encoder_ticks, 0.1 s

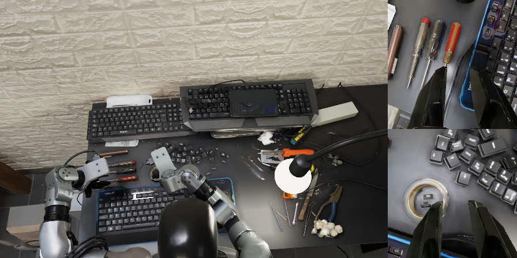R joints -76 10 21 25 78 67 -67, 325 97 40, 54 21 -81, 39 -92 2, 24. L joints -62 99 -53 15 -44 7 -74, 276 276 97, 25 -48 -84, -94 -34 -8, 22. Camera -49 -10 1014, 48 1 -88, -2 -100 -2
1184,2156,2290,2335,2932,2815,1288,24,1347,3169,1450,2222,1553,2124,1204,22

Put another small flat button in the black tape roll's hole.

1303,2086,2221,2149,3021,2876,1152,25,1347,3169,1450,2222,1553,2124,1204,21
